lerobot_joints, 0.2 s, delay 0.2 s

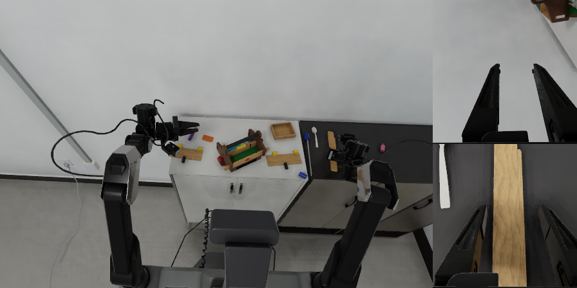R joints -16 128 -64 -31 6 -3, 516 -462 21, 81 -12 -57, -16 -99 -1, 52. L joints -4 120 -88 -13 -71 119, 463 143 224, 25 -96 -14, 8 16 -98, 32. Camera -84 50 927, 56 2 -83, 3 -100 0
{"right_j1.pos": -16.4, "right_j2.pos": 127.5, "right_j3.pos": -64.2, "right_j4.pos": -31.2, "right_j5.pos": 6.1, "right_j6.pos": -3.2, "right_grip.pos": 49, "left_j1.pos": -3.6, "left_j2.pos": 120.2, "left_j3.pos": -87.5, "left_j4.pos": -12.6, "left_j5.pos": -70.8, "left_j6.pos": 118.7, "left_grip.pos": 31}

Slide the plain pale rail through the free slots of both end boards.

{"right_j1.pos": -16.2, "right_j2.pos": 129.6, "right_j3.pos": -65.2, "right_j4.pos": -32.2, "right_j5.pos": 6.2, "right_j6.pos": -3.4, "right_grip.pos": 12, "left_j1.pos": -3.6, "left_j2.pos": 120.2, "left_j3.pos": -87.5, "left_j4.pos": -12.6, "left_j5.pos": -70.8, "left_j6.pos": 118.7, "left_grip.pos": 31}
